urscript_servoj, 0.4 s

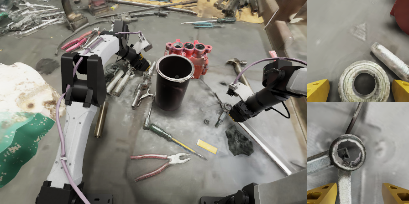R joints -19 101 60 -40 -6 -53, 319 -320 41, 19 5 -98, 56 -83 6, 49. L joints -6 160 143 -43 35 44, 610 69 22, 34 -61 -72, -87 -50 1, 67. Camera 33 21 546, 54 -1 -84, 2 -100 2
servoj([-0.3388, 1.7563, 1.0406, -0.7002, -0.1064, -0.9235]) # right
rq_move(122) # right
servoj([-0.1086, 2.7909, 2.4912, -0.7586, 0.6103, 0.7699]) # left
rq_move(73) # left

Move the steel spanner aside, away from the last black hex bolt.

servoj([-0.3463, 1.7957, 1.0176, -0.7089, -0.1325, -0.9169]) # right
rq_move(121) # right
servoj([-0.1092, 2.7971, 2.4995, -0.7653, 0.6102, 0.7680]) # left
rq_move(71) # left
